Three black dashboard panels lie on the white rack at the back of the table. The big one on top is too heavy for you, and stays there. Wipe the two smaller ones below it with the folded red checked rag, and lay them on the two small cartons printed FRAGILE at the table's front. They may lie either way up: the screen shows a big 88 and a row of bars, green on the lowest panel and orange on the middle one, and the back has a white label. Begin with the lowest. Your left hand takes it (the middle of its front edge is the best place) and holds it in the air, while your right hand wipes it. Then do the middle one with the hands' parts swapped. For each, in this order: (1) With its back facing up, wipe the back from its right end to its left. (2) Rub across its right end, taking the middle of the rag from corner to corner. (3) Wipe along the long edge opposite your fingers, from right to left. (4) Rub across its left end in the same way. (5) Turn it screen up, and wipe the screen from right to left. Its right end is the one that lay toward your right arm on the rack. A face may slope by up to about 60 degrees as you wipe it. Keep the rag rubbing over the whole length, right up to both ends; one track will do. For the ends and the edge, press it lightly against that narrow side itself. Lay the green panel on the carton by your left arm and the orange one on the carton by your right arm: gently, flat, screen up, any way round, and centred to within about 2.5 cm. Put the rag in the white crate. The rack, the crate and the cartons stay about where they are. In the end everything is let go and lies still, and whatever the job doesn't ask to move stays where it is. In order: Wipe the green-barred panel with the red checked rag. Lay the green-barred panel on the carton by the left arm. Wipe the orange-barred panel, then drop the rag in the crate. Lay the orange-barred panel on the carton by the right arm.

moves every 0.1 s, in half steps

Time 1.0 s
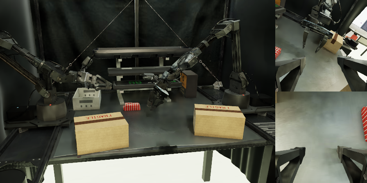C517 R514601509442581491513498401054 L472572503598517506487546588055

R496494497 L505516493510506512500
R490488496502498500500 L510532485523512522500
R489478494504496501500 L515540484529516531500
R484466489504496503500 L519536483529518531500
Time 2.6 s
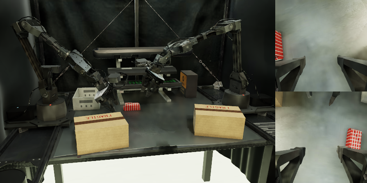C517 R508582511450587497531514406054 L477600502558581508516479597055

R479434519504492499500 L524512504526518528500
R481442519505492497500 L526508504526516528500
R480450523503492494500 L526506504527518531500
R482456523504492490500 L525504506527518531500
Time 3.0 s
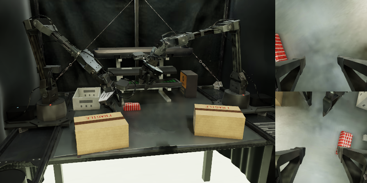C517 R507576514454589497537516408054 L478604503543589516529470591055

R481460527502492490500 L527500508527518531500
R483462528502492490500 L529498507525518530500
R483466530502492490500 L533494507525518530500
R483468530502494490500 L533490509526518528500
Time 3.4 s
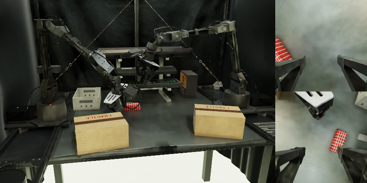C517 R505572520464593497544514412054 L482606507523593529548464580055

R483472530500496488500 L537486512526518528500
R483474530498498488500 L539484512525518530500
R485478532500500488500 L544482515525518530500
R485482530500502488500 L544480517525518530500
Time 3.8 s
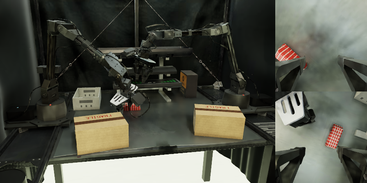C517 R503571525472596496547510412054 L486606510508591540563464569055

R483486528500504488500 L547478520525518530500
R481488527502506488500 L549474522525518530500
R482492525502510488500 L554470527524518528500
R482494523504512490500 L556466531524516528500
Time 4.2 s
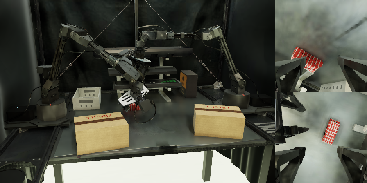C517 R500573530484599498545506411054 L494604515492583555580471554055

R480500521506516491500 L555460537525516530500
R481504519506520491500 L554456539525516530500
R481506517507522493500 L556450541526514528500
R481508515507522495500 L554446541526514528500
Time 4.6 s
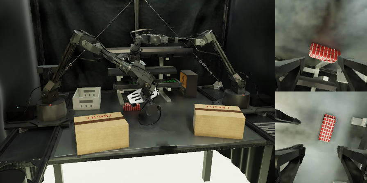C517 R498577533492600503536506407054 L501601521483572567589482542055

R482512511507522497500 L552442541526514528500
R482514509509522497500 L552438541526514528500
R483518507509520497500 L550434541526514528500
R483520505508518499500 L548432540526514528500
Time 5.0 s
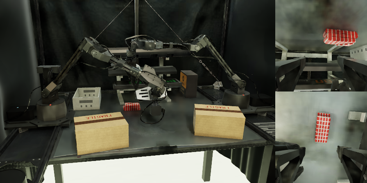C517 R496583536498600508524509403054 L509595528476556579595498530055

R483524505508516501500 L544428540526514527500
R483526505508516501500 L540426539526514527500
R487532504506512503500 L534426538526514527500
R491534505505508505500 L530426539526514528500
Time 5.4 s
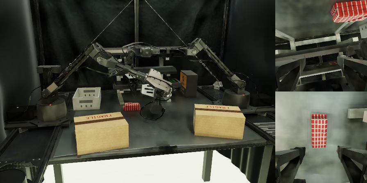C517 R494593538502599513514512402054 L517586536474536590596519520055

R493546507503504505500 L522434540526514528500
R497554508 L514444539524514524500
R497540508 L507456530518510515500
R496532510 L502464525516508515500
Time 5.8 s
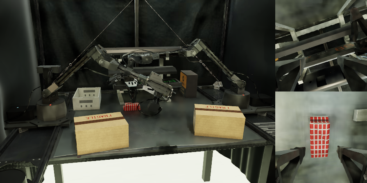C517 R494602538501599513514513402054 L519582542477522595594531516055

R496526510 L500468524516508515500
R496524510 L500472522516508515500
R497518508 L499472520512506512500
R497504504 L500474512509504506500
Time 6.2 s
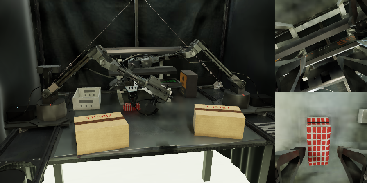C517 R494609539501599513514513402054 L519581546480511597590541514055

R496502501 L499476508507502505500
R494502501 L497476506509504508500
R494502499 L495476507511504510500
R494504499 L495476507511504510500
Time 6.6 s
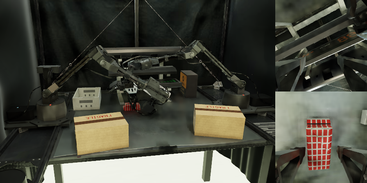C517 R494611539501599513514513402054 L519581547482506598588546513055

R494504499 L495478507511504510500
R494502497 L497476508509504508500
R496494497 L497476506506502503500
R496490497 L497474504
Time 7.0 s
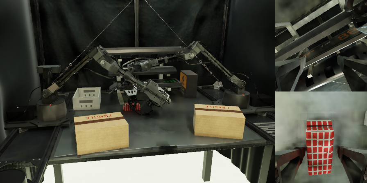C517 R494614539501599513514513402054 L519582547484501599585551513055

R496488497 L498474502
R496488497 L500474502
R494486499 L500472502
R494486499 L500476500
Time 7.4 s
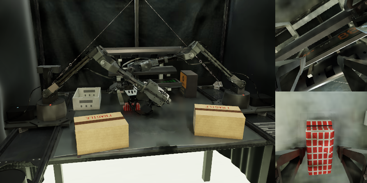C517 R494614539501599513513513402054 L519581548484500599585551513055

R496488499 L498476500
R496488497 L500482500
R496488499 L500488500
R496488499 L500496500
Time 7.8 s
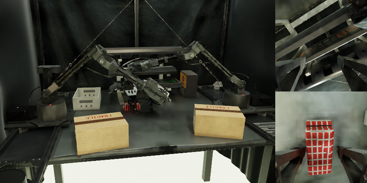C517 R494614539501599514513513402054 L519579548484500599586550514055

R496488499
R496488501
R496488499
R496490499
R496490497
R498490500
R498490500
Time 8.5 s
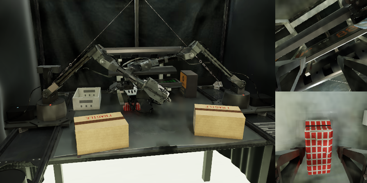C517 R494613540501599514513514402054 L519579548484500599586550514055

R498492500
hold
hold
hold
hold
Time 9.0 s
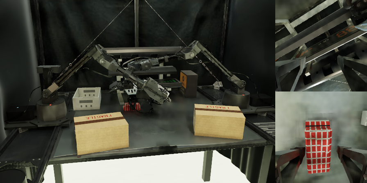C517 R493612540501599514513514402054 L519579548484500599586550514055

R500500500500500500460
R500500500500500500460
R500500500500500500460
R500500500500500500462
